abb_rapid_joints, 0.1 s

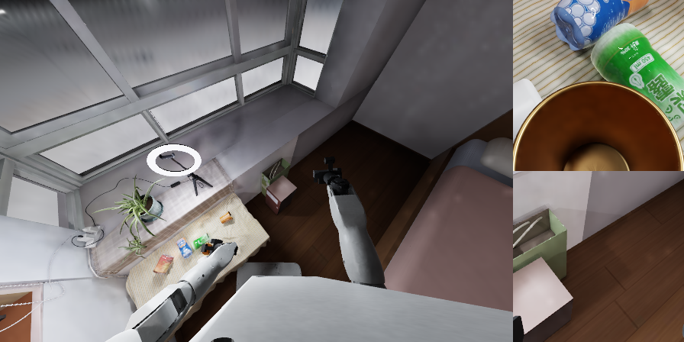R joints 5 -8 -1 101 1 -43 1, 604 -293 488, 80 -8 -59, 0 -99 14, 89. L joints -1 26 -49 -56 97 -54 -59, 251 398 118, 5 77 -64, 100 -3 3, 70. Torso joints -154. Base. Camera 160 62 1169, 55 2 -83, 0 -100 -3
T_ROB_R: MoveAbsJ [4.9,-8.3,-1.1,100.7,0.7,-42.8,1.0], vmax, fine, tool0;
T_ROB_R: g_MoveTo 89.2;
T_ROB_L: MoveAbsJ [-1.3,26.2,-49.1,-55.6,96.8,-54.3,-59.2], vmax, fine, tool0;
T_ROB_L: g_MoveTo 69.9;
Set_torso [-154.3];
Set_base [0.0,0.0,0.0];

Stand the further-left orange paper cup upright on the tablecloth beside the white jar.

T_ROB_R: MoveAbsJ [4.9,-8.2,-1.1,100.7,0.7,-42.8,0.8], vmax, fine, tool0;
T_ROB_L: MoveAbsJ [-1.9,20.2,-41.9,-47.6,90.6,-54.3,-57.1], vmax, fine, tool0;
T_ROB_L: g_MoveTo 65.5;
Set_base [-0.2,-0.1,0.0];
